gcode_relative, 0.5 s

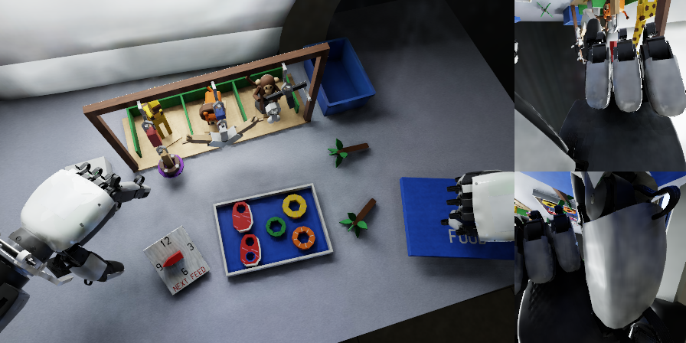R 308 -346 52, 0 -1 -100, -23 -97 1, 17, tips 24 94 78, 27 54 85, 23 74 8, 41 72 -2, 58 70 -13. L 389 193 92, -16 -68 -72, 86 -45 23, 98, tips 30 -136 69, 33 -13 82, 15 -76 6, 30 -74 -6, 46 -72 -18. Camera 225 27 636, 36 -7 -93, -20 -98 0

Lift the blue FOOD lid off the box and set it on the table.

T1 G91 G1 X-0.9 Y0.3 Z-15.8 A0.0 B0.0 C0.0 S0.0
